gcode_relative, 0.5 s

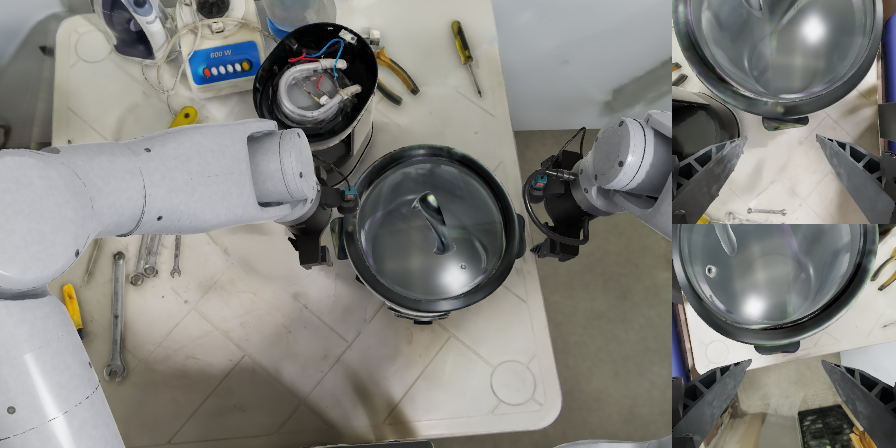R 364 -291 209, 5 21 -98, 98 -18 1, 82. L 372 13 194, 0 -24 -97, -100 -1 0, 82. Camera 95 10 1150, 29 -2 -96, -6 -100 0

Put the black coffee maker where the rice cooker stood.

T1 G91 G1 X58.5 Y25.5 Z63.1 A0.1 B-0.3 C-29.8 S82.6
T2 G91 G1 X11.8 Y94.5 Z33.3 A-3.6 B-0.4 C1.2 S82.5
